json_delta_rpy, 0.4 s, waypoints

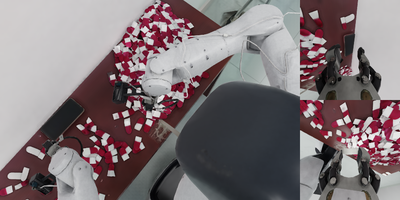R 368 -125 124, 9 14 -99, 56 -83 -7, 46. L 511 198 131, 58 4 -82, 81 5 58, 48. Camera 170 105 1192, 18 -22 -96, -78 -63 0

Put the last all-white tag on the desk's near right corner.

{"right": {"position": {"x": -10.2, "y": -126.6, "z": 16.9}, "rotation": {"roll": 3.1, "pitch": 2.3, "yaw": -8.9}, "grip": 0.25}, "left": {"position": {"x": -17.7, "y": -16.7, "z": -2.7}, "rotation": {"roll": -0.1, "pitch": 1.1, "yaw": -2.4}, "grip": 0.35}}
